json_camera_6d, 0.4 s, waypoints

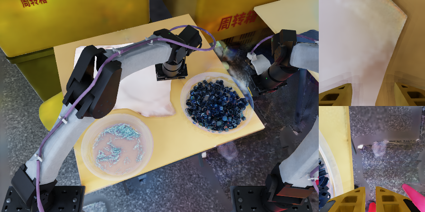R 327 -53 833, -10 31 95, 94 -29 19, 7. L 36 -110 881, -2 17 99, 100 -9 4, 41. Camera 716, 1 -52 -86
{"right": {"position": [0.327, -0.053, 0.833], "rotation": [-0.334, -0.905, 0.262, 0.937, -0.290, 0.192], "gripper": 0.007}, "left": {"position": [0.036, -0.110, 0.881], "rotation": [-0.096, -0.981, 0.166, 0.995, -0.091, 0.037], "gripper": 0.041}}

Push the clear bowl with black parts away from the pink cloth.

{"right": {"position": [0.329, -0.055, 0.831], "rotation": [-0.332, -0.906, 0.262, 0.938, -0.287, 0.195], "gripper": 0.006}, "left": {"position": [0.036, -0.109, 0.882], "rotation": [-0.096, -0.981, 0.166, 0.995, -0.091, 0.039], "gripper": 0.037}}
